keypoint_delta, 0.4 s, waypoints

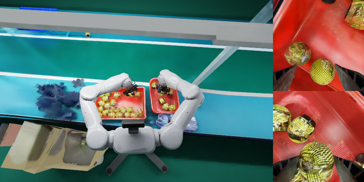R 226 1223 425, 5 98 -18, -80 15 59, 54. L -47 1225 417, 22 97 -11, -84 13 -53, 64. Camera 1310, -1 94 34, 100 1 0

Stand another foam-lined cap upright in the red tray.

R458439448332495549416454542 L501426442576506581583427517
